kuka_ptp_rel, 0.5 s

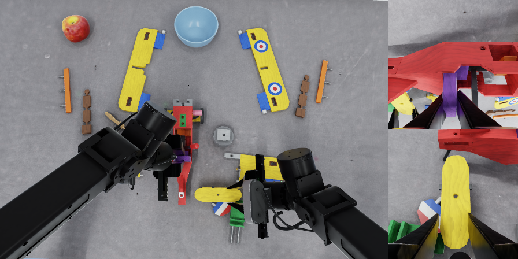R joints 22 84 35 -14 -38 -64, 235 -96 49, 9 71 -70, 99 1 14, 31. L joints -37 101 74 -39 13 -128, 306 20 98, 15 -43 -89, 99 1 17, 12. Camera 145 -8 766, 32 0 -95, 1 -100 0

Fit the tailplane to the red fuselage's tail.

R: PTP_REL {A1 -0.21, A2 -0.01, A3 -0.16, A4 0.29, A5 -0.48, A6 -0.11}
R: GRIP(20.4)
L: PTP_REL {A1 -0.06, A2 -0.20, A3 -0.08, A4 0.01, A5 -0.14, A6 -0.38}
L: GRIP(24.8)
